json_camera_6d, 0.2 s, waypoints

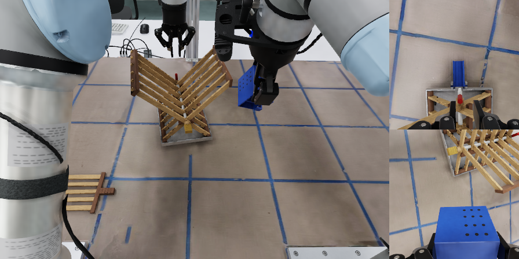R 126 -92 490, 3 32 95, 8 -95 32, 67. L -67 -271 849, -3 65 76, 98 -12 14, 24. Camera 630, 1 -70 -72
{"right": {"position": [0.126, -0.092, 0.490], "rotation": [-0.996, -0.068, 0.054, 0.082, -0.945, 0.316], "gripper": 0.067}, "left": {"position": [-0.067, -0.271, 0.849], "rotation": [-0.180, -0.748, 0.639, 0.983, -0.118, 0.138], "gripper": 0.024}}

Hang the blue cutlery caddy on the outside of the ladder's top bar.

{"right": {"position": [0.130, -0.151, 0.517], "rotation": [-0.845, -0.535, -0.016, 0.522, -0.829, 0.200], "gripper": 0.026}, "left": {"position": [-0.067, -0.271, 0.849], "rotation": [-0.180, -0.747, 0.640, 0.983, -0.118, 0.138], "gripper": 0.024}}
